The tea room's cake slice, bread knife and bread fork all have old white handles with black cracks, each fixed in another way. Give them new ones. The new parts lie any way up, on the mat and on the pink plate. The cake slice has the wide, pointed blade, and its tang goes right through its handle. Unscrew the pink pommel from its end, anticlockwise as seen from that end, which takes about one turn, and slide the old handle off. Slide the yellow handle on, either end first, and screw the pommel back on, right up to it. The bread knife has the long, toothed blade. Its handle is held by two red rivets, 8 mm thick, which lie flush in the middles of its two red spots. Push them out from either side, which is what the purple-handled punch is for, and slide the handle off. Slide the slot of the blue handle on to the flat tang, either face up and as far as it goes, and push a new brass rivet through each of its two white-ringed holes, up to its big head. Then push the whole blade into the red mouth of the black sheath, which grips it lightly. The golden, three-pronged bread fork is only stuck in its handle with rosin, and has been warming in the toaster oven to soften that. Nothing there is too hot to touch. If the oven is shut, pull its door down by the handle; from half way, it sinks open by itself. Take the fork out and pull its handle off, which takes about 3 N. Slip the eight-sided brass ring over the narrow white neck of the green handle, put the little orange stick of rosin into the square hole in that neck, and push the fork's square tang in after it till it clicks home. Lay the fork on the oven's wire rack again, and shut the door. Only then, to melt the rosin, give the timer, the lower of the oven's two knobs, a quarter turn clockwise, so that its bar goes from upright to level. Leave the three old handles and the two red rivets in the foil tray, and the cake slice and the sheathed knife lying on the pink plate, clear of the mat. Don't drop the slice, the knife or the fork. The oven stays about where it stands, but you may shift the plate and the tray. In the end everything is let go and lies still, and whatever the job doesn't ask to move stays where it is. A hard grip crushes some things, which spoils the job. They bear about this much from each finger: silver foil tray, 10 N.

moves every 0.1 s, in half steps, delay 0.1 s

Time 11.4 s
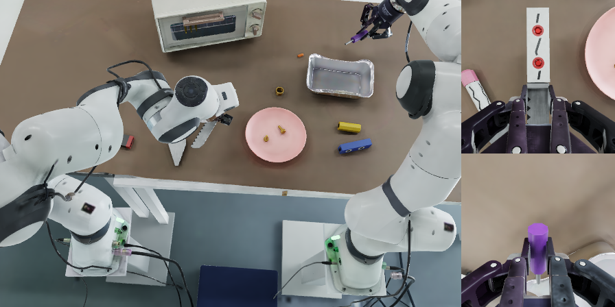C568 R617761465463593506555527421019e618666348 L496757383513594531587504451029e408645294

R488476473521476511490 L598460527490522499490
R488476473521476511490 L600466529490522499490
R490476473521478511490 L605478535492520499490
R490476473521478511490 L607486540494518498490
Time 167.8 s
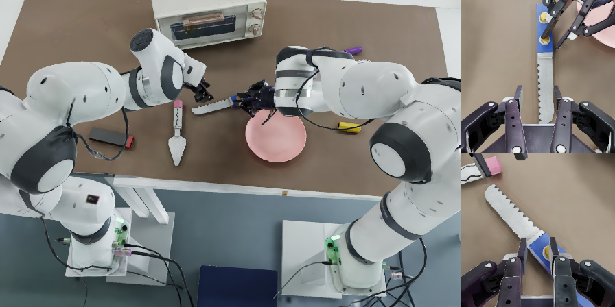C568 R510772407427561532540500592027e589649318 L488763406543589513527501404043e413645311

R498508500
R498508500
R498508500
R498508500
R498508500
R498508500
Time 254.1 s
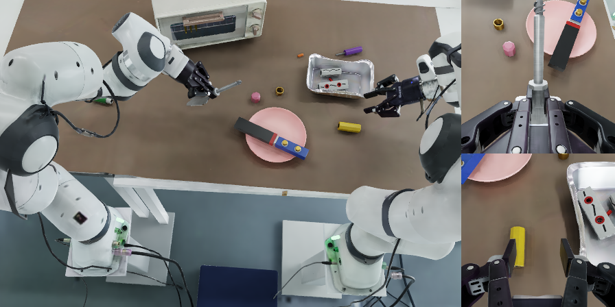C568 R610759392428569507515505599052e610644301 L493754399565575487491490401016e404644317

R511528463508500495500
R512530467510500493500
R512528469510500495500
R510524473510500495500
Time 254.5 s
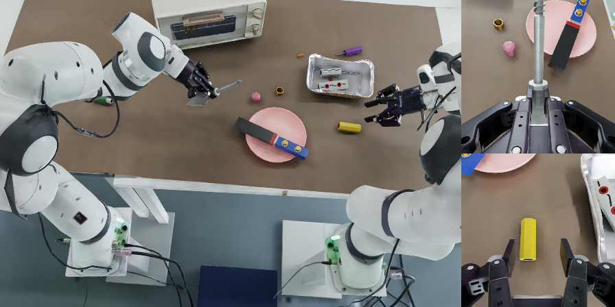C568 R612763388429570507514505599052e610644299 L493754399565575487491490401016e404644317

R510520475510500495500
R509516481508500495500
R509514483508500495500
R509516483508500495500
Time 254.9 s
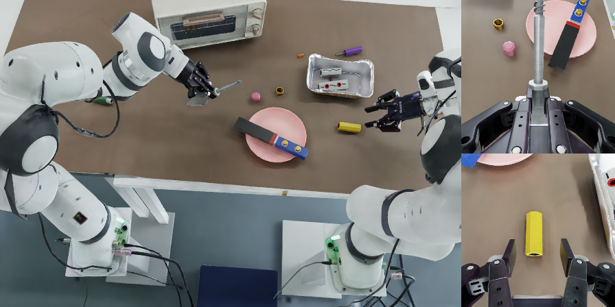C568 R612765385429570507514505599052e610644299 L493754399565575487491490401016e404644317

R509518483510500495500
R509516485510500495500
R507512487510500495500
R505508492508500495500
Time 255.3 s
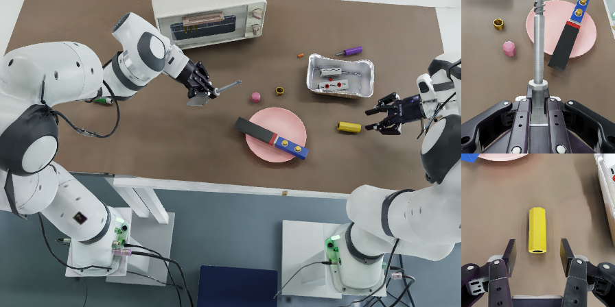C568 R613767384429570507515505599052e610644299 L493754399565575487491491401016e404644317

R504504494508500495500
R504504496508500495500
R504504496508500495500
R502502496508500497500
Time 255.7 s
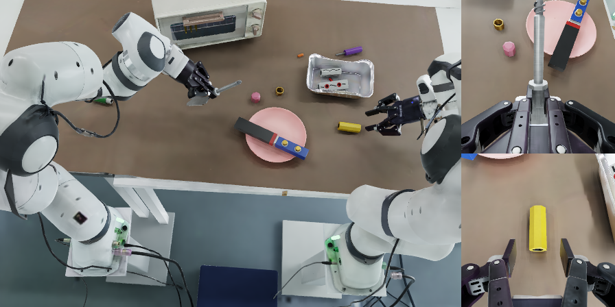C568 R613767384430571508514504599052e610644299 L493754399565575487491491401016e404644317

R500498496506500500500
R498496498
R496496502
R494498504
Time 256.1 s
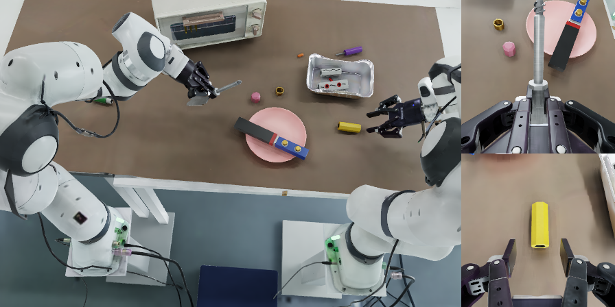C568 R614767382430571509514501599052e609644297 L493754399565575487491491401016e404644316

R494500506
R496502506
R498502506
R498502504
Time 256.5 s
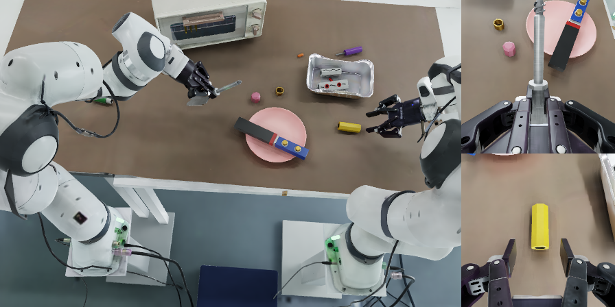C568 R613767383431571509514501599052e609644297 L493754399565575487491491401016e404644316

R500502504
R500502504
hold
hold
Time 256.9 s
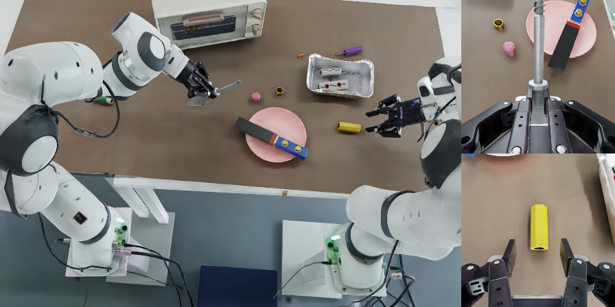C568 R613767383430571510514501599052e609644297 L493754399565575487491491401016e404644316

hold
R498506502
R496510502
R490520503
R486532503
R480542503
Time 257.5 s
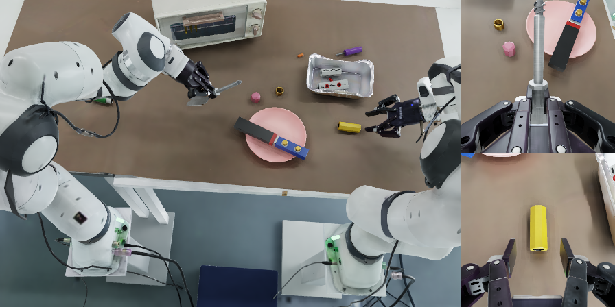C568 R612768383430571511516501599052e609644297 L493754399565575487491491401016e404644316

R478546504
R484540503
R484536505
R486532507
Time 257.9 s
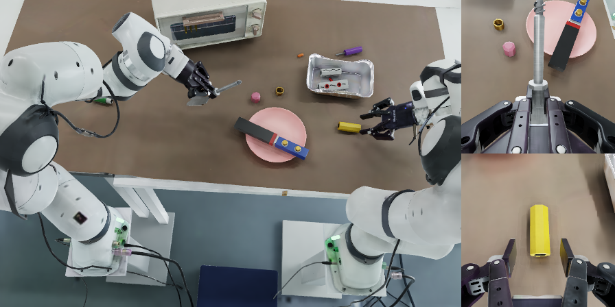C568 R610773383430571510516501599052e610644300 L493754399565575487491491401016e404644316

R486530507
R490524505
R490522505
R490522505
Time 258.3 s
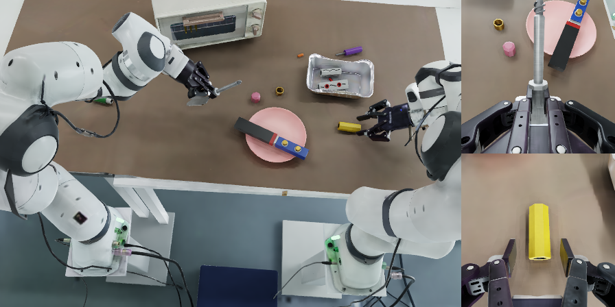C568 R609776384430571510516501599052e611644302 L493754399565575487491491401016e404644316

R488524505
R490522505
R490520503
R492516505
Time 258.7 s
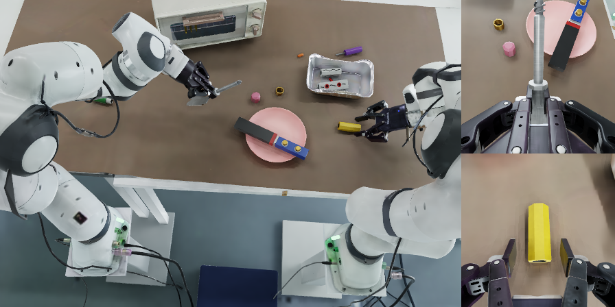C568 R607778384430571510516501599052e611644303 L493754399565575487491491401016e404644316

R494514504
R494512504
R496510504
R496510502
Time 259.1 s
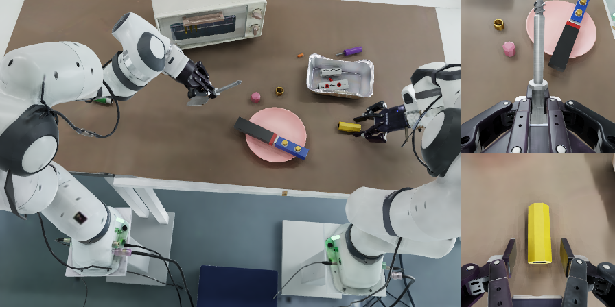C568 R607778384430571510516501599052e611645304 L493754399565575487491491401016e404644316

R496508502
R496508502
R498506504
R502502504
R504500504
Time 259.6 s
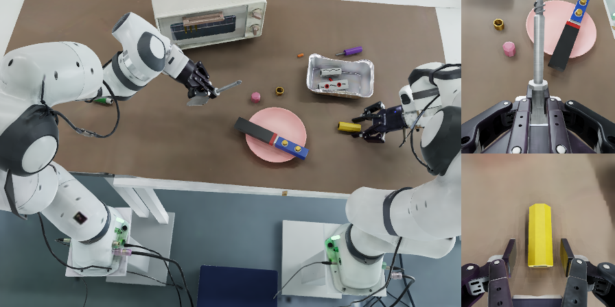C568 R606780384430571509514501599052e612645305 L493754399565575487491491401016e404644316

R506496504
R506496506
R506496504
R504498502
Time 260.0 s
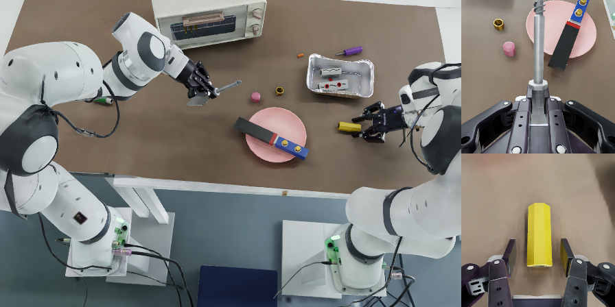C568 R607779384430571510514501599052e612645306 L493754399565575487491491401016e404644316

hold
hold
hold
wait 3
R498498498500498500460
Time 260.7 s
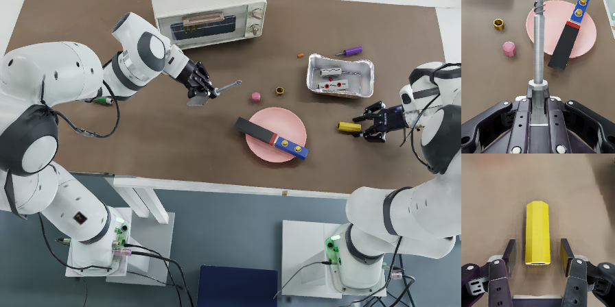C568 R607780384430571510515501599052e612645306 L493754399565575487491491401016e404644316

R498498498500498500460
R500498498500500500460
R500498498500500500466
R500498498500500500474
